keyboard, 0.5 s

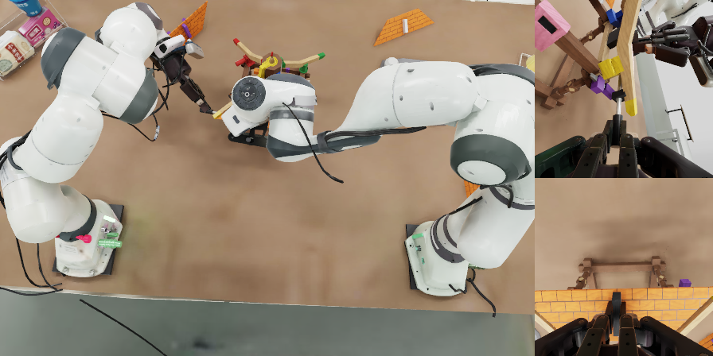R 5 1012 569, 9 93 36, -98 2 19, 11. L -170 1046 619, 61 34 -72, -10 -87 -49, 13. Camera 1205, 2 94 35, 100 -2 0

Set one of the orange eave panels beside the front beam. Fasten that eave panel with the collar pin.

R> x11 L> d13 s2 x13
